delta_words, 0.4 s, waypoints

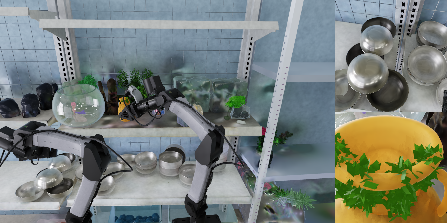R -180 407 959, -83 45 35, 38 -1 92, 76. L -510 535 846, -11 55 83, 99 -3 16, 94. Camera 833, 0 38 92, 100 -1 0

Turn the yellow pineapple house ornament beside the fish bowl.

R right 10 up 8 away 15 tipaway 4 cw 26 tipleft 1 close 6 L right 0 open 1
